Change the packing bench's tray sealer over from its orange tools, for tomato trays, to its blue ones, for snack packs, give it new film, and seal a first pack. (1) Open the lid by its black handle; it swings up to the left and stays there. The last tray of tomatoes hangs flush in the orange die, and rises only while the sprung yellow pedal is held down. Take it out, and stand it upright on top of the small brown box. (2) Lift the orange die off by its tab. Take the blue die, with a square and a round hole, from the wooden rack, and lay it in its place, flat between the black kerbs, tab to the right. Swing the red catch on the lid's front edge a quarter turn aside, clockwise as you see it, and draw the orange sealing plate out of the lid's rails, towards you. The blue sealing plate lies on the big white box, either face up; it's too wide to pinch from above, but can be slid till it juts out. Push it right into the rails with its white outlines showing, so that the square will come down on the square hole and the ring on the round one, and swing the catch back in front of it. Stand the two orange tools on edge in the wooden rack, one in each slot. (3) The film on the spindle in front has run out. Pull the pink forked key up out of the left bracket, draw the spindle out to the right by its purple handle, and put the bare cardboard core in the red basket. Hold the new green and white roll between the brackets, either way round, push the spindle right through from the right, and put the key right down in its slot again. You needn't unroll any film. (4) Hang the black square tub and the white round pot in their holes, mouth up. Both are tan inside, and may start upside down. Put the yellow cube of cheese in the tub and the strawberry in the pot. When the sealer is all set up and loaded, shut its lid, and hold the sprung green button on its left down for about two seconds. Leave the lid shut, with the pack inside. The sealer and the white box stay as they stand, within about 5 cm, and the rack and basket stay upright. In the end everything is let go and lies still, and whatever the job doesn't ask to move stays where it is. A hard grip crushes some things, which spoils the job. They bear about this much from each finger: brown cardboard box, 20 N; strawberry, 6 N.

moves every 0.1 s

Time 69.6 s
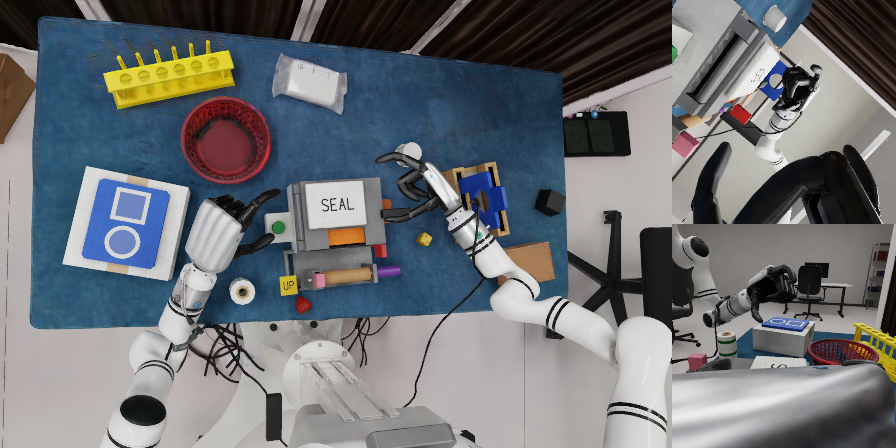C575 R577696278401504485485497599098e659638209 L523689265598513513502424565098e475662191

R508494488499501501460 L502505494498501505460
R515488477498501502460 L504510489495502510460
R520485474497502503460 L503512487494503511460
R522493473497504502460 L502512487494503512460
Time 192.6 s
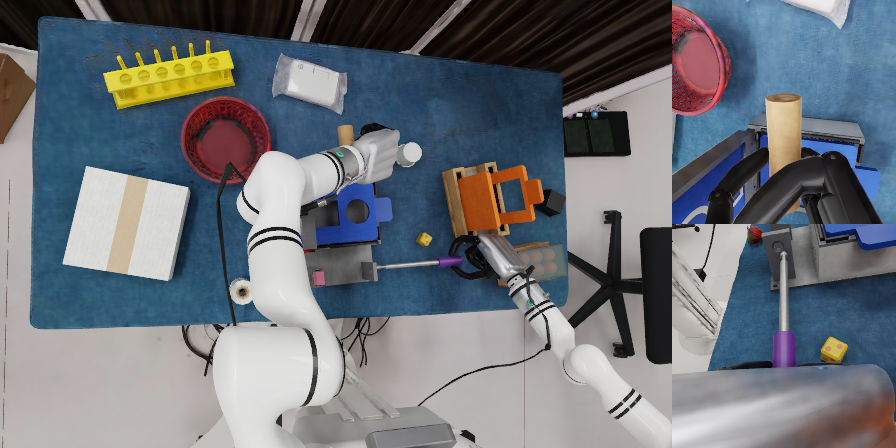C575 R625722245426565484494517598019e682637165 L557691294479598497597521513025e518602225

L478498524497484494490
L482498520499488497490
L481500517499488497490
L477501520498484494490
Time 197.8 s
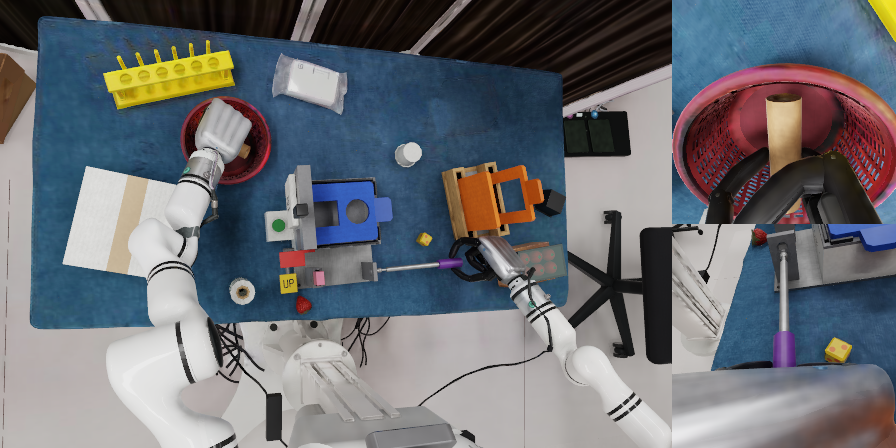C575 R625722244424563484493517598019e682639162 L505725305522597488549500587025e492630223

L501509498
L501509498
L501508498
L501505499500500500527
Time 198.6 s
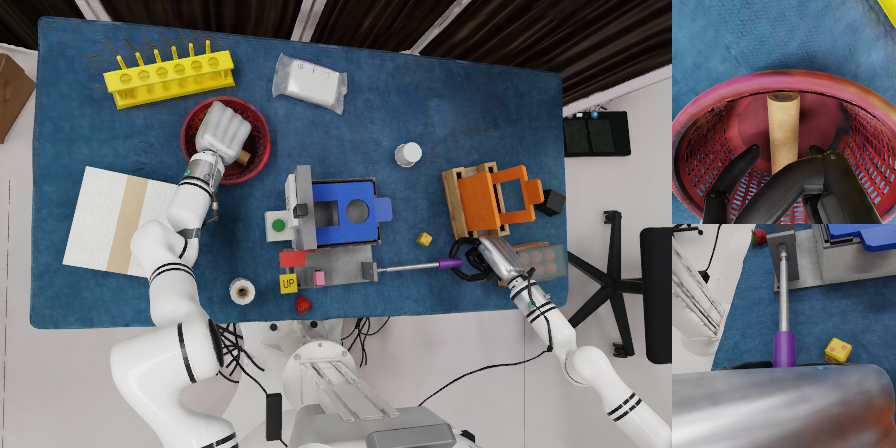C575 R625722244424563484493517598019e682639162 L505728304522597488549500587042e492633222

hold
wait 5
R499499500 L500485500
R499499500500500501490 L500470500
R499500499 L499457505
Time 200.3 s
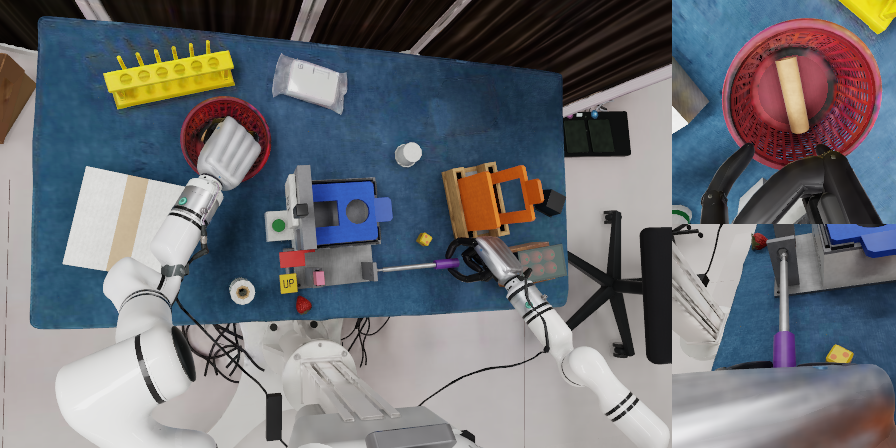C575 R623722243424563484493517598019e682639162 L506708294512599506567488573059e485616222

R497500499 L502500467512511505516
R498500500 L503500463511510505505
L502499474508506504500
L502500473507505503500
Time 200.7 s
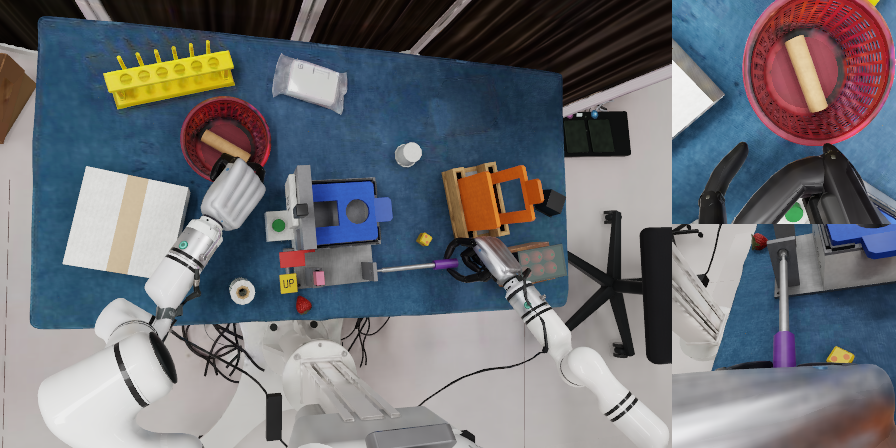C575 R623722243424563484493517598019e682639163 L507708283505598520577483562066e480621220

L502497468509506505500
L502500465508506505500
L503498466507506504500
L503497464508506504500
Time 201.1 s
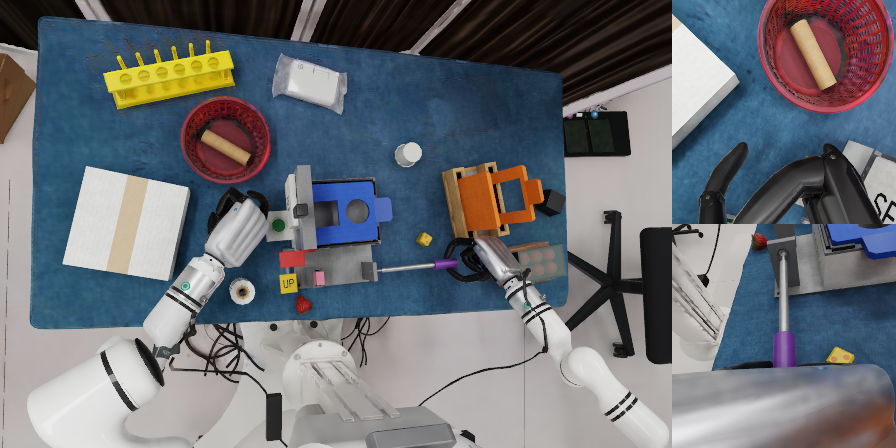C575 R622722243424563484493517598019e682639163 L508706269500595533583482552066e477625218

L503498462508506505500
L502500476504503502500e499512497
L502500476504503502500e499513496
L503497470508505505500
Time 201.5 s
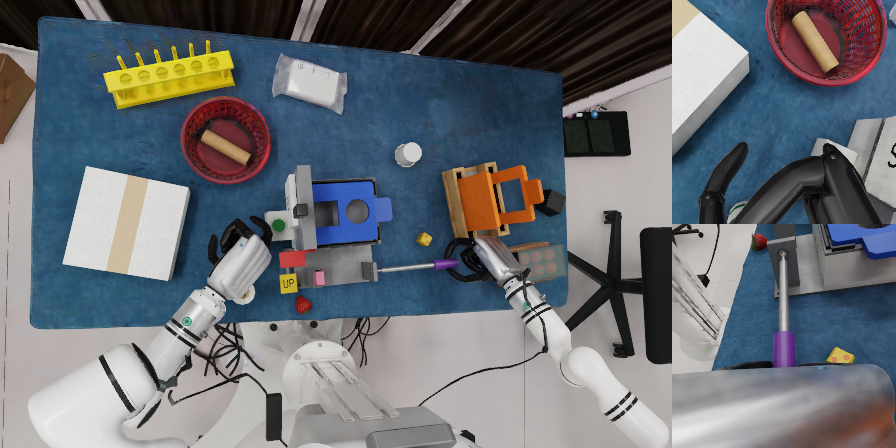C575 R622722243424563484493517598019e682639163 L509705258496590543588483545066e475631215

L504499460507506505500
L503499474504503502500
L502500475505503502500
L502498469508505505500
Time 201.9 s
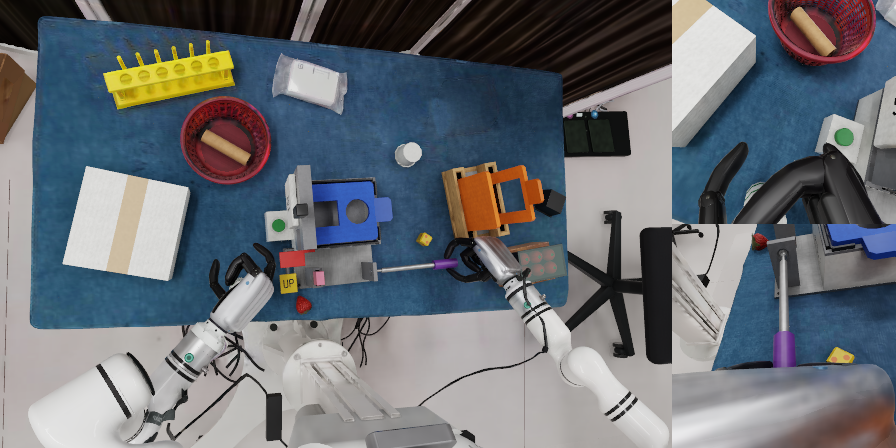C575 R622722243424563484493517598019e682639163 L510704247493585552591485538066e472637211

L504500460508506505500e485518478
L503500476504504502500e485508483
L502502477505504503500
L501500471510506506500
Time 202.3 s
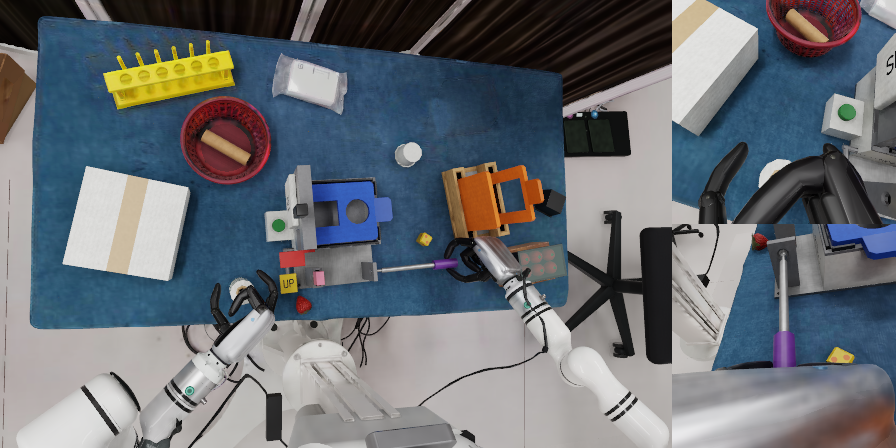C575 R622722243424563484493517598019e682639163 L511703235491578562595487529066e468643204

L503503467507506504500
L503504472509507505500e488513475
L503505475511508506500e488512474
L501507479508506505500
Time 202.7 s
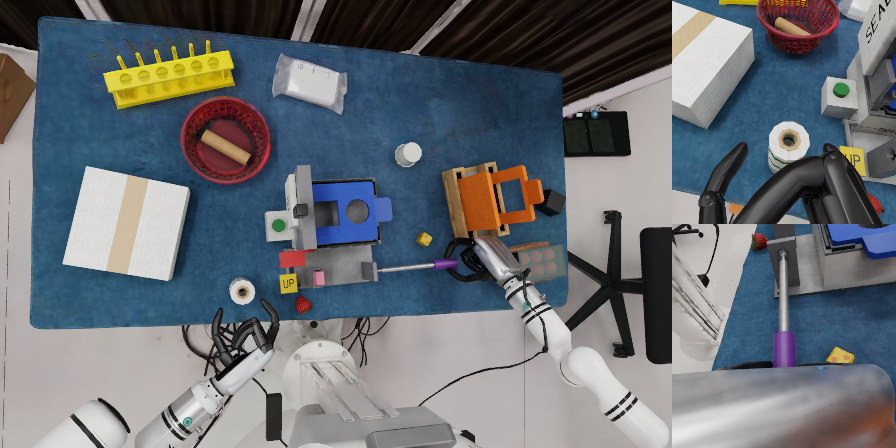C575 R622722243424563484493517598019e682639163 L512704225492569572598491519066e465648196

L502509486508506504500
L502511490509507504500
L502511492508507504500
L501506495505504502500e496504488
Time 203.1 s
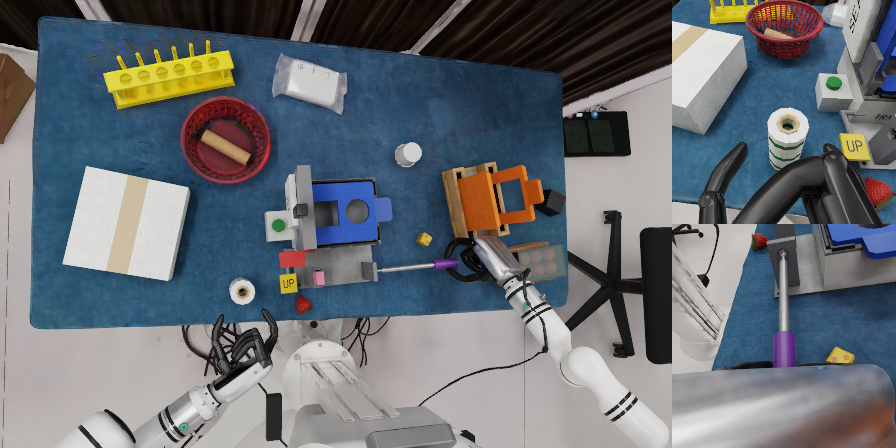C575 R622722243424563484493517598019e682639163 L513708221496559580599495509066e466654190

L500506496504504502500e496503489
L499507498504504503500
L500508498504504503500
L501507497504504502500
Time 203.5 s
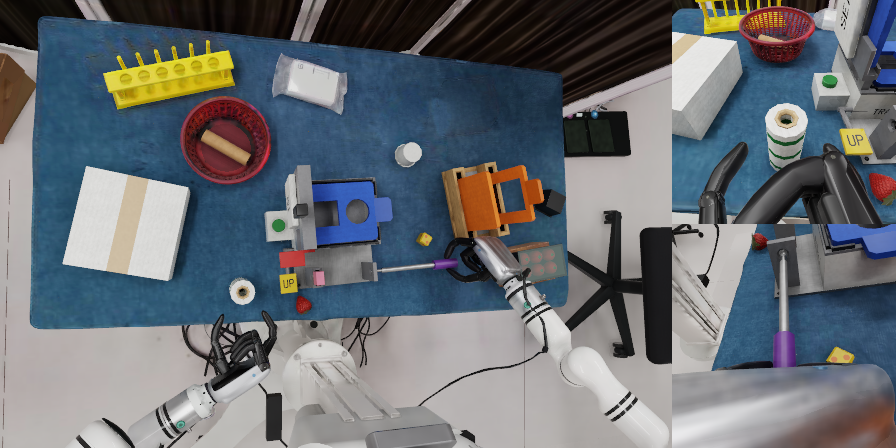C575 R622722243424563484493517598019e682639163 L513710221498555584600498504066e465655187

L501507497505504502500
L501507498505504502500
L501505498502502501500
L500502498
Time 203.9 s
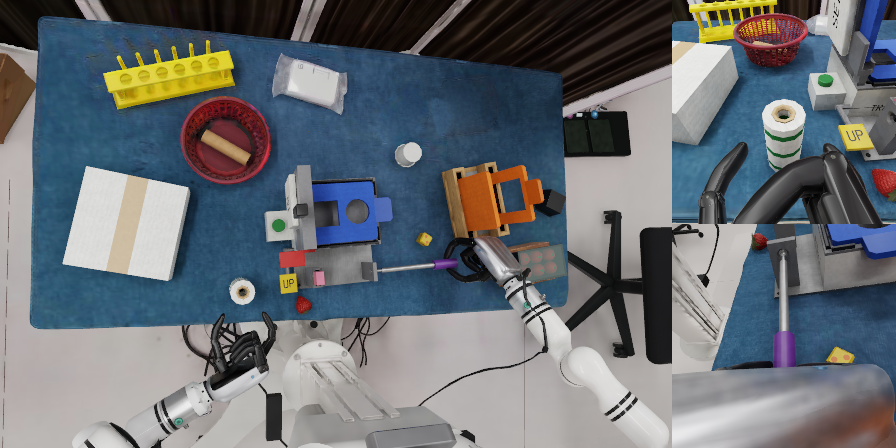C575 R622722243424563484493517598019e682639163 L513713220500550587600500500066e467659185

hold
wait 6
L500508508
L500514515
L500514517
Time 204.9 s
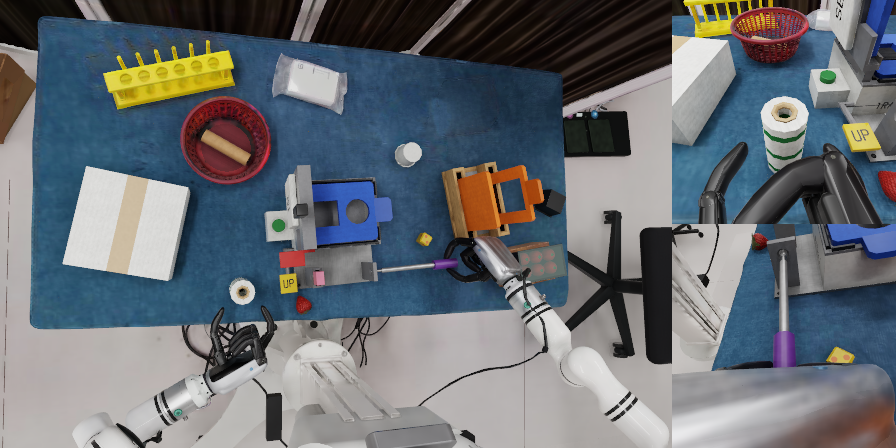C575 R622722243424563484493517598019e682639163 L513716223501551586600500499066e468660184

L501511513
L501508511
L500506510
L500504508
